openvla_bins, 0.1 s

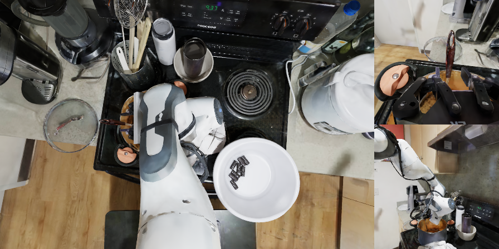R -209 -7 719, -84 8 54, -3 -99 11, 45. Camera 861, 1 -11 -99

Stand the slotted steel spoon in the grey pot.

130 128 127 128 128 128 137
